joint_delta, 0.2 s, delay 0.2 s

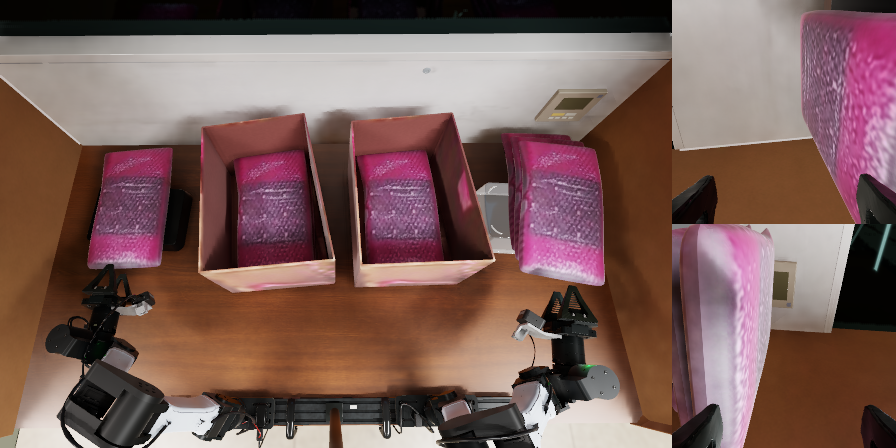R joints -70 75 26 48 -61 -95, 249 -495 242, 99 -15 -1, 2 6 100, 62. L joints 62 104 40 47 59 107, 322 529 151, 99 2 -14, -14 2 -99, 62. Camera 127 -2 1064, 33 0 -94, -1 -100 0

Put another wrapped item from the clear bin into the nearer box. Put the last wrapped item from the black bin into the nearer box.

R481691498690483544501 L530714549613565530499
